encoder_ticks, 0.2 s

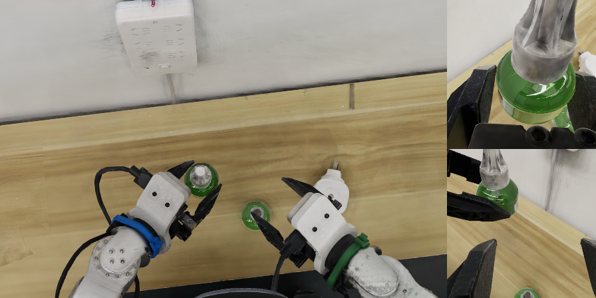R joints 0 -43 7 -57 43 48 1, 223 -58 227, 66 63 -42, 69 -72 1, 53. L joints -11 27 -15 -40 -18 52 -16, 264 31 190, 64 -62 -46, -70 -72 -1, 43. Camera 105 13 1043, 23 -1 -97, -6 -100 0
2044,1563,2131,1404,2534,2590,2062,53,1917,2353,1882,1594,1848,2635,1869,43

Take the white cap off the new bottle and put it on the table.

1934,1541,2159,1415,2635,2641,2019,52,1908,2359,1877,1574,1840,2654,1861,0
